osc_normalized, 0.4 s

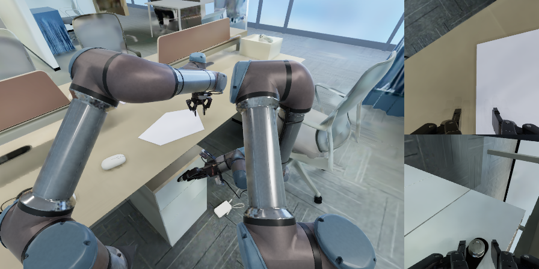R 423 71 132, -4 89 -45, -42 39 82, 37. L 745 1 288, 0 0 -100, -22 97 0, 44. Camera -145 -2 912, 75 -1 -66, -3 -100 -2

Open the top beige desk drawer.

[-0.005, 0.034, -0.018, 0.000, 0.000, 0.000, 1.00, 0.000, 0.000, -0.006, 0.000, 0.000, 0.000, -0.01]
